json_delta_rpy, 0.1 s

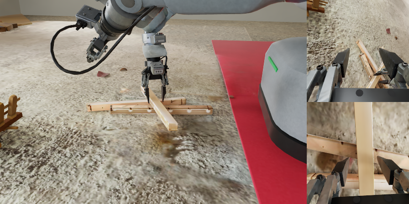R 407 -92 37, -9 15 -98, 88 48 0, 54. L 523 157 259, 60 -56 -57, -22 -80 56, 55. Camera 194 851 420, 21 -90 -37, -97 -23 0

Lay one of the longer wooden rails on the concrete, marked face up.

{"right": {"position": {"x": 0.5, "y": 0.0, "z": 0.4}, "grip": 0.12}}
